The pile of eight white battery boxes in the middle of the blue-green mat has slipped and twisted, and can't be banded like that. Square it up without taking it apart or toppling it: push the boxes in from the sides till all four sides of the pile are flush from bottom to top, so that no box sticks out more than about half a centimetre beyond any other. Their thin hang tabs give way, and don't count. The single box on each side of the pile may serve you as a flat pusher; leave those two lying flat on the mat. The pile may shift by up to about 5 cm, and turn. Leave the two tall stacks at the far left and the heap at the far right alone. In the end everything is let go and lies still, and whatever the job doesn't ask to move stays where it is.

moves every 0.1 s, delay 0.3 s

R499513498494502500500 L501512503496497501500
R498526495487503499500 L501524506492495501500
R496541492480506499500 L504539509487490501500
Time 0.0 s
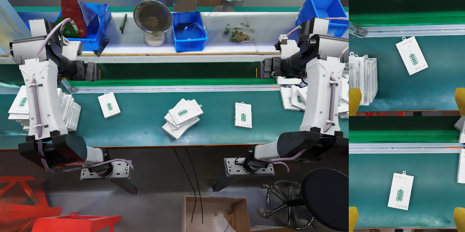C562 R596637367500589545600499503094 L419638362499589545600500502094

R493548490476507499500 L506547510485485500500
R490556490474509501500 L510558509482481498500
R487562491473510503500 L512564509481478496500
R487569488470511504500 L512570508480477495500
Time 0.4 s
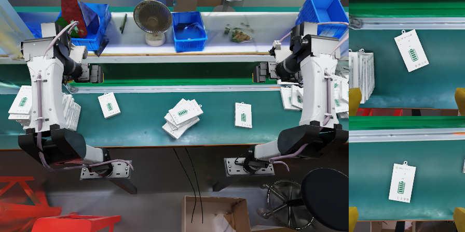C562 R595646365500595531600500501094 L420647363498593536600500506094

R487571485468511504500 L511572507480476493500
R491567486469510504500 L508567504483478494500
R494563487472509505500 L508562503486481494500
R496549495479506505500 L507551501491486496500
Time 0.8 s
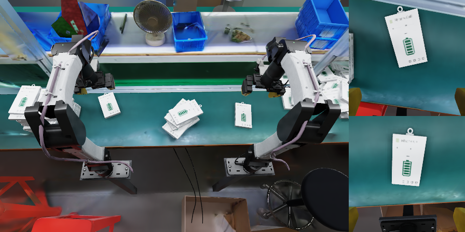C562 R591668361498600497600502492094 L424669366498599513597499524094

R496536502484503505500 L507543499495491497500
R497529503487501504500 L505533499498495498500
R499528502487501503500 L504528500499498499500
R500521503491501501500 L503520501500500500500
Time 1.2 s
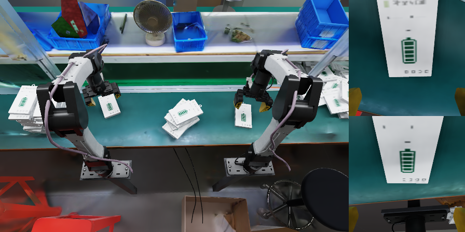C562 R589688357494594465599501485094 L425690367500600498591501541094

R501516504494501500500 L502515502500501500500
R501507506 L502508502
R502502507 L502505501
R502500508 L502504500
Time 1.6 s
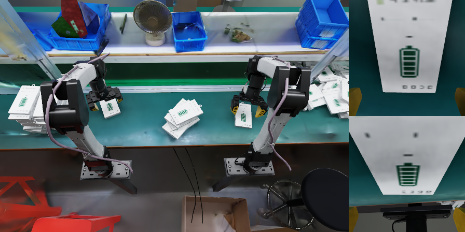C562 R589698355493586450599500485094 L425698367500600498590501543094

R501500508 L502503501
R501500508 L502503501
R501500508 L502503501
R501500506 L502503501
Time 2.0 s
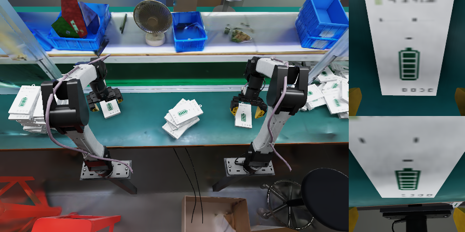C562 R589699355492585448599500485094 L425699367500600498590501543094

R501500503 L502502500
L502501500
hold
hold
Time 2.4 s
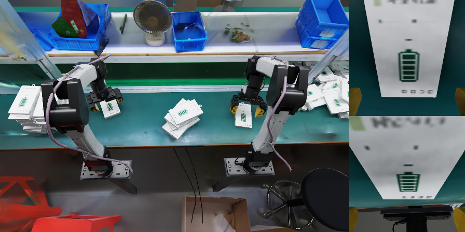C562 R589699356492586449599500485094 L425700367500600498590501543094

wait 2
L501505498500502500500
L502510497499504500500
L502514496499503500500
L501516498
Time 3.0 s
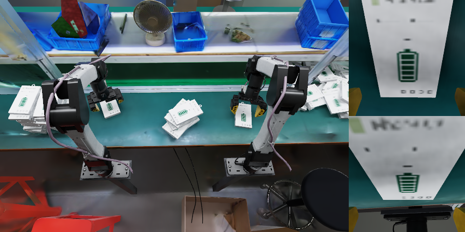C562 R589699357492586450599499484094 L425700367500600498590501543094

L500518498
L500519498
L500514498
L500507498
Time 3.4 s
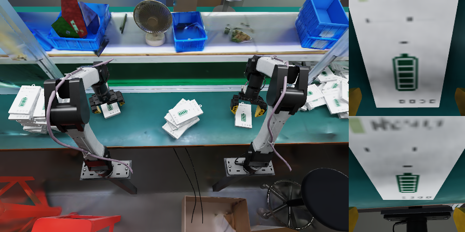C562 R589699357492586450599499484094 L426705367500600498591501541094

L500502500500501500474
L500501500500501500474
L500500499500500500488
L500500499499500500491
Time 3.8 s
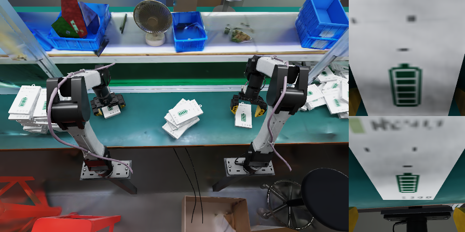C562 R589699357492586450599499484094 L426710366500600497591501541087

L499500499499500500491
L499500499500500500491
L496496501502499500490
L493491502503498501490
L491490496503508501490
L490490489503519501490
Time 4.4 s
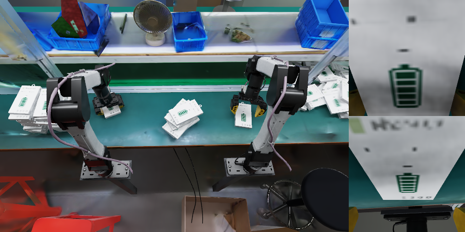C562 R589699357492586450599499484094 L426710366501600498591500540078

L489489483503529501490
L488488482504535501490
L489488484504538501490
L488489487504540501490
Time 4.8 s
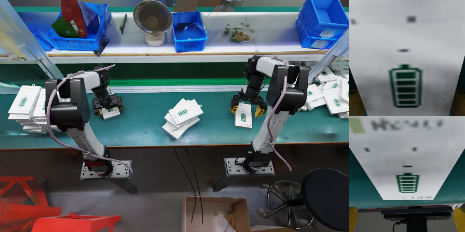C562 R589699357492586450599499484094 L425710363500600497595500530078

L489491489504541501490
L489493490504541501490
L488493490504541501490
L488494491505541501490
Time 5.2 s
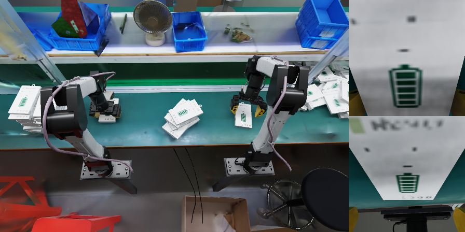C562 R589699357492586450599499484094 L423709357501600497600499493078

R501501500 L491494493504534501518
R501502501 L495494493503528501518
R503502502 L494492501502513503511
R504501502500498499500 L491491506501501505500
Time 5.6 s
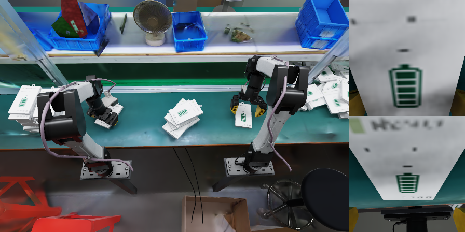C562 R589699357492586450599499484094 L421709351501600497589498455080

R504506497498498499500 L493488511495497510500
R503511491496497499500 L497486515489497514500
R503514491496497499500 L499488521484498519500
R502515489495497500500 L499490522482497523500
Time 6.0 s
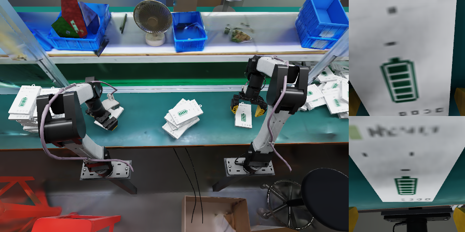C562 R590700357492586450599499483094 L421709349498600494581498442093

R501516492497498500500 L498496520485495521500
R500517495498498501500 L499501518489494518500
R499514496499499501500 L499502513494493513500
R498512496 L501502511496493509500
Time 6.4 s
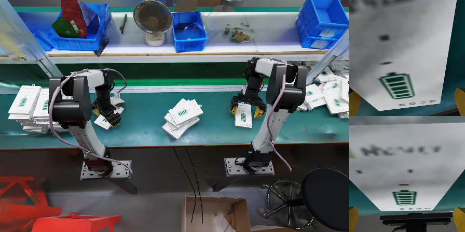C562 R590704358493586450599499484094 L423707351483594469580494440093

R498508493 L500500510500494506500
R498505492497499501500 L500500510502496504500
R498503492 L499499509503498502500
R498502492 L499499508502498501500
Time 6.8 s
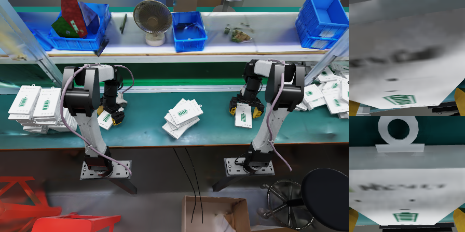C562 R590708359493587451599499484094 L423709353474586456583496444093

R499502492 L499499508
R499502492 L499499508
R499502493 L499499507
R499501495 L500499505
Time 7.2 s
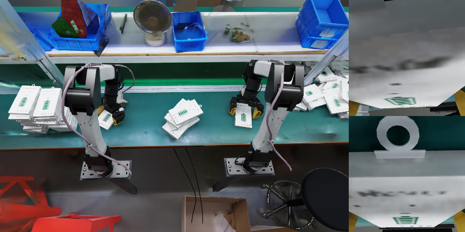C562 R590708359493587451599499484094 L423709353473585455584497445093

R499501497 L500499503
hold
hold
hold
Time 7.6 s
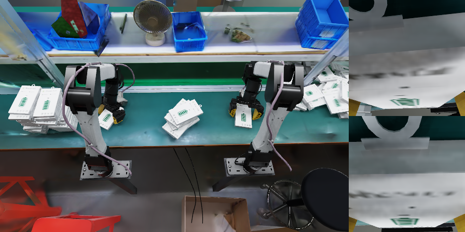C562 R590709357493586449599499484094 L423709355473586456584498446093

hold
R500499503501500500466 L501499501501500500467
R501498505501500500466 L501500501500500500467
R500498505502500500484 L502499501500500500482
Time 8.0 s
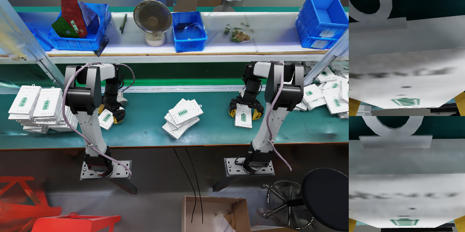C562 R590709357493586449599499485094 L423709355473586456584499446093

R500497506502500500484 L503499501500500499482
R499495505503500499484 L505500498501501497482
R498494503503499497490 L507500494501501495490
R494484501510498496490 L512490494506504491490
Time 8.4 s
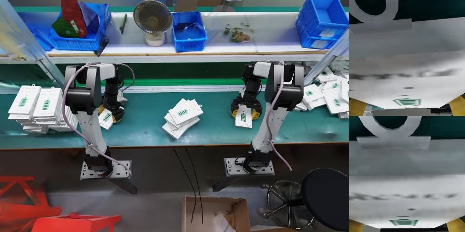C562 R590709357493586449599499485077 L423709356473586457584499446080

R489474500518496495490 L518480493511507487490
R481465497526493496490 L527470493517510482490
R477460496530492496490 L532465492521514479490
R469460492533488497490 L542465491522521476490
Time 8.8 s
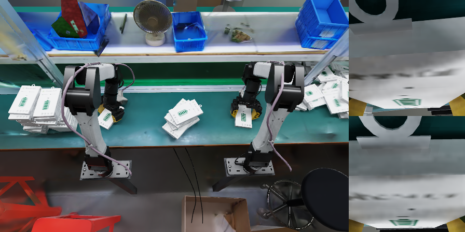C562 R589708357495588453599499487077 L424708356475589461584499445080

R461462489534485498490 L552467490522526474490
R456466486535482501490 L560472491520531471490
R454469484535481503490 L563475490518534469490
R455474482534481506490 L562484490514535468490
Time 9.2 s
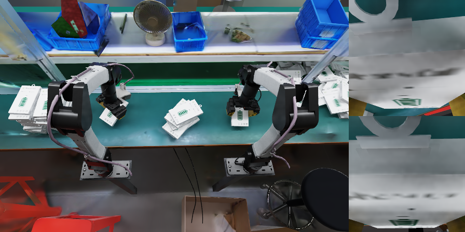C562 R580696354500599485600500501077 L434696357490599489576501434080

R456478481533481508490 L562491490510535467490
R460484481532480510490 L563489495510537465490
R462488481531479511490 L566482499512539463490
R462491478528478515490 L565484497509539461490
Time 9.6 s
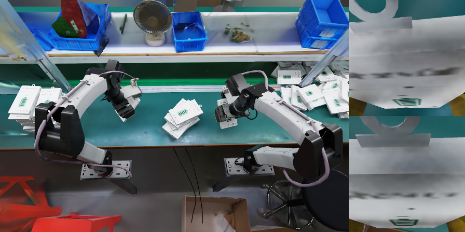C562 R562687348491597524595501530077 L451688359519597512552501415080

R460493475525477518490 L564490493503540461490
R464495478523478519490 L562492496500539461490
R468497482521479517490 L561487504502537461490
R476505487517481513490 L555486508503532464490
